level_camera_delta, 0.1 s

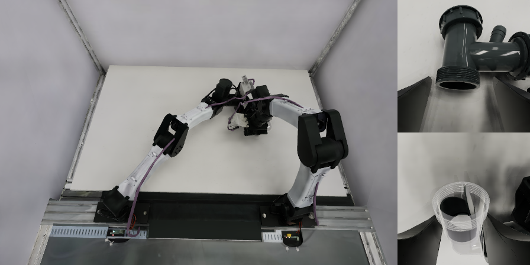R 256 820 484, -18 97 14, -14 -17 98, 51. L 252 814 611, 96 23 17, 19 -5 -98, 87. Camera 846, 0 87 49, 100 0 0

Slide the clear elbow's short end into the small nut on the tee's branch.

R499501498499500500459 L484489502501498500501
